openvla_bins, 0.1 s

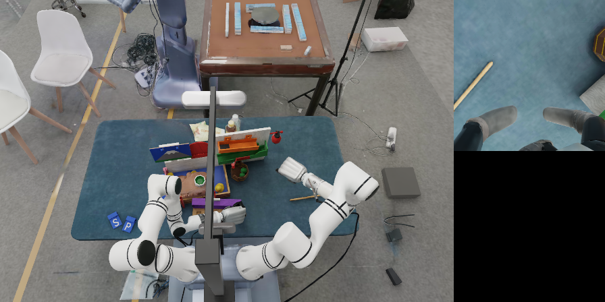R 266 117 1200, -4 38 92, -78 -59 21, 26, tips 2 97 122, -13 120 150, -15 79 83, -30 81 74, -49 81 77. L 36 269 1246, 3 1 100, 100 9 -3, 41, tips 6 89 127, 26 126 147, 27 71 84, 38 80 72, 51 86 60. Camera 1290, 0 -52 -85

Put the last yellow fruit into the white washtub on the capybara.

128 128 128 128 128 128 64 128 128 128 128 128 128 128 128 128 128 128 128 128 128 128 128 130 129 128 128 128 103 128 128 128 128 128 128 128 128 128 128 128 128 128 128 128
